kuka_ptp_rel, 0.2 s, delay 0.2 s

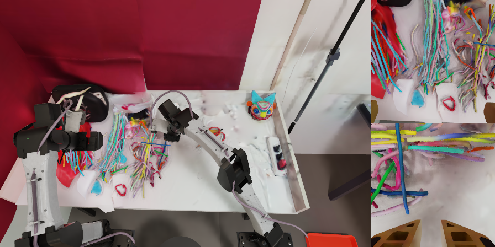R joints 42 140 140 -65 -3 -40, 415 78 126, 28 32 -90, 96 -17 23, 16. L joints 13 77 99 -84 7 10, 276 355 309, 49 -1 -87, 1 -100 2, 94. Camera -107 -26 981, 56 3 -83, 2 -100 -2

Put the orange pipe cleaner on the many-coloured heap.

R: PTP_REL {A1 -3.13, A2 -1.51, A3 -4.73, A4 1.74, A5 -2.26, A6 -0.95}
R: GRIP(16.1)
